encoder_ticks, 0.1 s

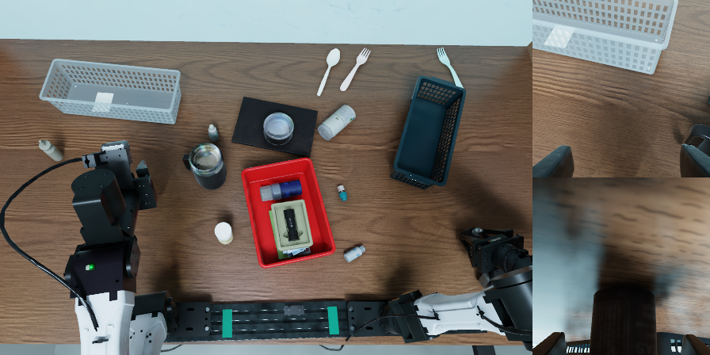R joints -72 99 45 -35 -40 93, 182 -465 32, 62 17 -76, -27 96 0, 52. L joints 8 43 42 -32 -1 0, 269 292 241, 83 15 -53, 17 -99 -1, 50. Camera 4 45 891, 36 -2 -93, -1 -100 2
1233,3170,2562,1653,1597,3101,52,2139,2538,2521,1685,2038,2044,50

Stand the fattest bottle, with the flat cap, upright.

1222,3144,2590,1604,1603,3071,53,2139,2538,2521,1685,2038,2044,50
